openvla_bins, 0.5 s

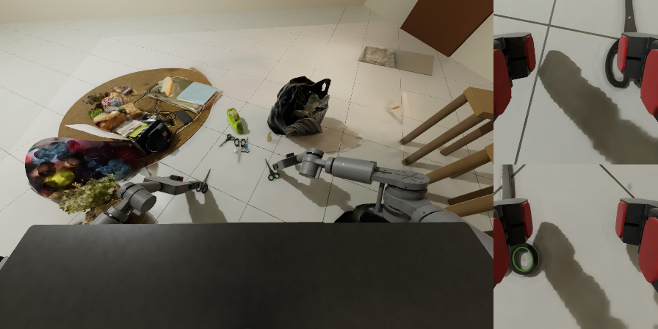R 249 -1 1071, -4 10 99, 95 -29 6, 106. L -362 109 1009, 14 3 99, 96 26 -14, 106. Base. Camera 955, 0 -53 -85

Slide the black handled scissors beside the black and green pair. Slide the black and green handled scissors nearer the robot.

138 128 136 130 128 125 255 122 134 137 128 128 129 254 128 128 128
